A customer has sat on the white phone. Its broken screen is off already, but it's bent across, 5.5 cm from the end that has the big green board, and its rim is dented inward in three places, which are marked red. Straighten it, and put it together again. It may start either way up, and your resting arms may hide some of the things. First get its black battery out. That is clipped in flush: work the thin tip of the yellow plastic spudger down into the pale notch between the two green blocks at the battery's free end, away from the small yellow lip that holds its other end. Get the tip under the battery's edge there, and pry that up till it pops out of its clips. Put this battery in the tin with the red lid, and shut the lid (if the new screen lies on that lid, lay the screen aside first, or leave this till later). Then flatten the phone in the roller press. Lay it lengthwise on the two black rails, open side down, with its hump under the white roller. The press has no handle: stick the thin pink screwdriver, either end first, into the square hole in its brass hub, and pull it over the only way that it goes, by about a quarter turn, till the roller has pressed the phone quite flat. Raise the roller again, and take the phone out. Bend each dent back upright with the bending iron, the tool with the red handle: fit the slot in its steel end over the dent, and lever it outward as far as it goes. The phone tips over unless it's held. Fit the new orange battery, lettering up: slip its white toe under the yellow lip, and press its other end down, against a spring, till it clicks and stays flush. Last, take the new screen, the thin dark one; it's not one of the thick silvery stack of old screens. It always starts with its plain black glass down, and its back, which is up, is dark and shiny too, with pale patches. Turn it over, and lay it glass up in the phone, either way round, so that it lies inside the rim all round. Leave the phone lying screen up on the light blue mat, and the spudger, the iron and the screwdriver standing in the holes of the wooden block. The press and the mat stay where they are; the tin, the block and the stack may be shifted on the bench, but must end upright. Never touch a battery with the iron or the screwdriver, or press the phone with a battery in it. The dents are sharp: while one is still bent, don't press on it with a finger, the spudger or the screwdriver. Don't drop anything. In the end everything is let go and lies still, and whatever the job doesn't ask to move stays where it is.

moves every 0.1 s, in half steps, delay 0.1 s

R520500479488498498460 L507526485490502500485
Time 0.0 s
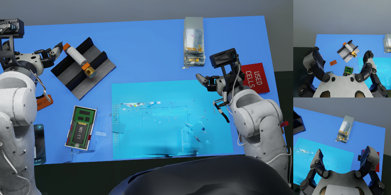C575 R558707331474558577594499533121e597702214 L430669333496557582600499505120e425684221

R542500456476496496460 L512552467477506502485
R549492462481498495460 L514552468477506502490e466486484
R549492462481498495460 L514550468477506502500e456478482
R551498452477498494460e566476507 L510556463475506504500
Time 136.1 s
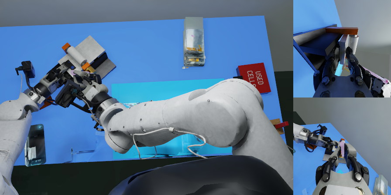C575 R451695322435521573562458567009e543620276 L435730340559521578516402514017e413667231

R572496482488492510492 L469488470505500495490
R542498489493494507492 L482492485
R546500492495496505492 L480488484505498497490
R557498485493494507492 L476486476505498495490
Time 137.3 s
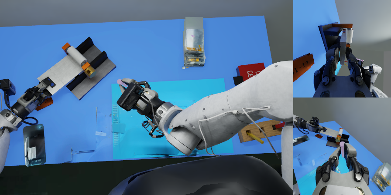C575 R484695314425522563559480578009e571612284 L419727324560515578511401510014e404665219

R575508488493504505492 L468474476501498496490
R548506494 L482480489
R546504492498504502492e540506503 L489476496495500493490
R559504490497506504492e553510501 L490470498490500488490
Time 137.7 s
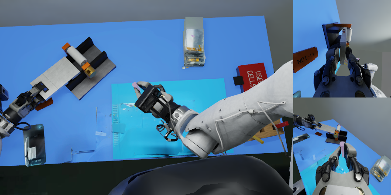C575 R495696312426522563561484577009e579612284 L415726319560516578509401513014e401663215

R575514488493508503492 L482464499488500488490e487488484
R546510492496504501492 L491472503495500493490e494496489
R546508492496506501492 L493468503496498489490
R559504490497506504492 L494470499489500484490
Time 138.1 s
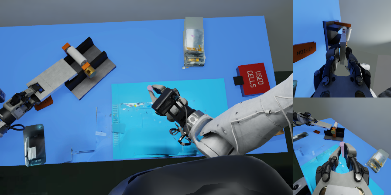C575 R507697310428522566565487575009e587614284 L412723318562520576503403523014e399661212

R575510488495508503492 L490464498487500484490
R548508494496506501492e550510492 L493470505495498491490
R546508494496506501492e557512489 L500470502498498489490
R560506492497506504492 L503468496493500483490
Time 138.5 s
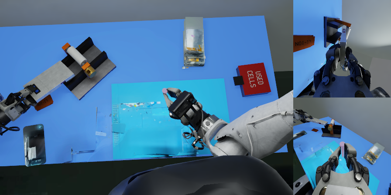C575 R518699308430523568568490573009e596615283 L411720316563522574494406533014e397658211

R575512488495508503492 L501466492492500478490
R546508492496506501492 L500474500496498487490
R546506492498506502492e554510481 L505474497498498487490
R559504490497508504492e570514471 L508470489495498479490
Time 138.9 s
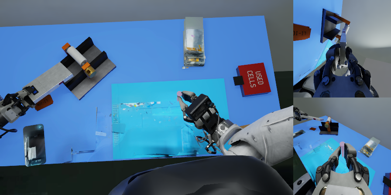C575 R528700306433523570571493570009e605616281 L411717313565520573484410540014e396657209

R579512489496514501492 L509468485494498475490
R546506492498508502492 L505478493498498486490
R544506491498506502492 L507478495498498487490
R559504488498510502492e559508461 L509470493495498481490
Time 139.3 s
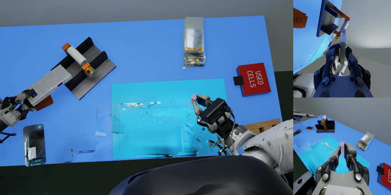C575 R540702304437523574575495566009e615618276 L412714310566516573472415544014e395656206

R576510485496514501492e574512450 L512468490494498477490
R548504492498510502492 L509476495498498486490
R546504492500508502492 L514478500496498487490
R557502487502512502492 L518472503493498483490
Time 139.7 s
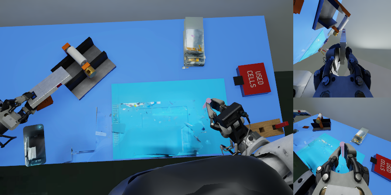C575 R551703301441524577579497561009e625620269 L414712307567513573462422549014e394654203

R574510482498516502492e558510445 L522468502492498478490
R542506489498508502492e549508452 L513476504496498487490
R548504492500512502492 L521476510496498489490
R559502488502514502492 L528472513491498484490
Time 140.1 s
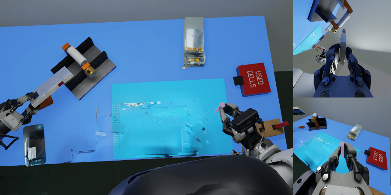C575 R562704299447524581584499555009e633621261 L418709306567511573453430554014e393653201

R574510480500516500492 L536468514487498480490
R544506489500510500492e534504453 L522474512494498489490
R545506487500512500492e538506446 L526474517495498491490
R561500486504518503492 L536472524488498486490
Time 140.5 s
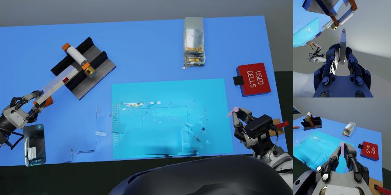C575 R573706295454524586588499547009e638622255 L423707308567512573446441560014e392651200

R572506480502518500492 L548466528487498484490
R544506489500510500492 L529470521495498491490
R545506487500512500492e518502465 L533470522493500491490
R560504484502516500492e522502455 L541472531486498487490e503510505
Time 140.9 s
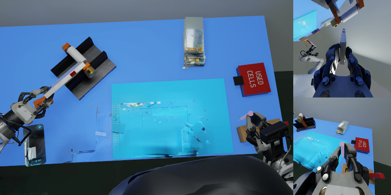C575 R584707292463523590592499538009e642623249 L430705311568515572441452565014e392651201

R572506480502520500492 L556464538487498484490e505514509
R544502489502512500492 L536470524494498489490
R543506487500510500492 L537474523493498491490
R560504484502516500492e511500473 L543472532486498487490
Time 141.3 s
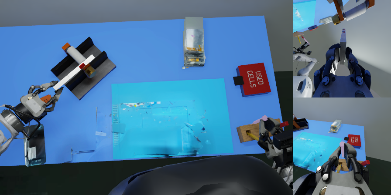C575 R595708289472522594596499528009e645623244 L438703315568518571437464569014e393652202

R573508478500518500492e514502468 L557466534484500485490
R542502489502512500492 L534470524493498491490
R514500498 L541470523490498490490
L558474528478494488490
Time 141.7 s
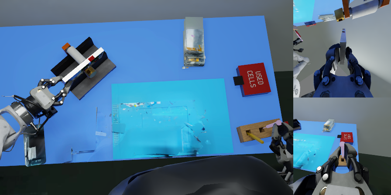C575 R605709286481522596598499519009e646623240 L446701319568522570434477572014e393653204

L553468523488498490490
L552470517485496491490
Re505496481 L556480518475492492490
Re508496477 L574476509473494491490
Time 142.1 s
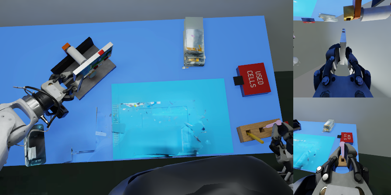C575 R605709286481521596598499519009e646624239 L455700322567531568430494571014e394653207

R502498502 L568478504470492495490
L542480503484494497490
L539480499488496498490e507512507
L537490496482492499490e509516508
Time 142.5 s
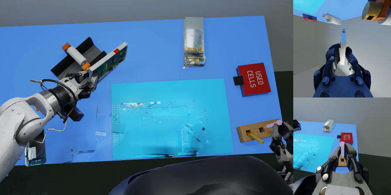C575 R605709286482521596598499519009e647623237 L466700321564542564427508567014e395654210

L543486495482494497490
Re505498483 L526484500490496496490
Re505498483 L520484503494496497490
L520486501492496499490
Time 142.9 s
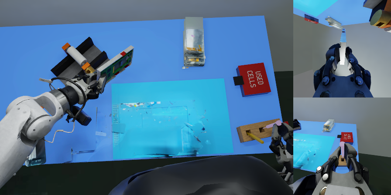C575 R605709286481521596598499519009e647623236 L472701320562549561424516563014e396656212

L524484500492498499490
L522484502494498499490e513524504
L520486503494496499490e516530503
L518486503494496497490
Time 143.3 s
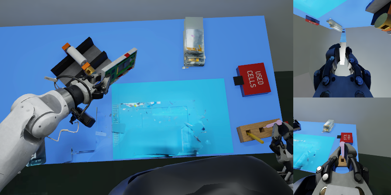C575 R605709286482521596598499519009e648623235 L475701319560554559423520561014e398658213

L516488501494496497490
Re505498485 L514486502
Re505498485 L510484504e510516502
R502496502 L505486505e508514499
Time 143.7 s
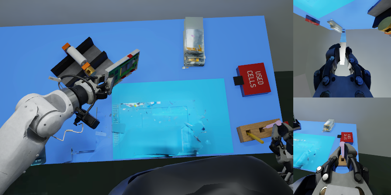C575 R605709286481521596598499519009e648623234 L477701318559557557422523558014e399661214

L503486505
L503486505
L503486505
L503486505
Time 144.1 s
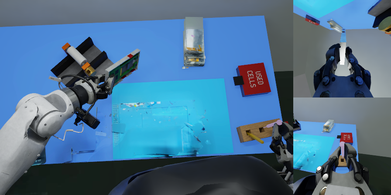C575 R605709286482521596598499519009e648623233 L478701318559556558422523558014e400662213

L501490504
L499494504
L500496502
hold
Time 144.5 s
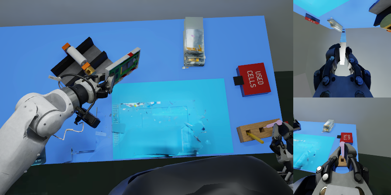C575 R605709286482521596598499519009e648623233 L478699319560556558422523558014e400662213

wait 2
R500506498501500504492
R502512498503500507492
R503514496
R503514496501500504492
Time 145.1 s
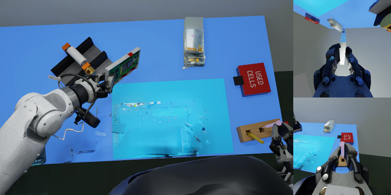C575 R605710286481519596598501519009e649625232 L478699319560555558422523558014e400662213

R503514496503500507492
R505514497
R503516494503500505492
R503516494503500507492
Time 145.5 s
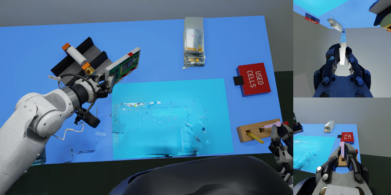C575 R605712286480517597598504519009e649629232 L478699319560555558422523558014e400662213

R503516494
R503514496501500504492
R503514496503500507492
R505514497
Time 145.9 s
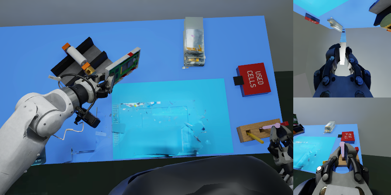C575 R606715285479514597598508520009e649633231 L478699319560555558422523558014e400662213

R503514494503500505492
R503514494503500507492
R503516494503500505492
R503514496
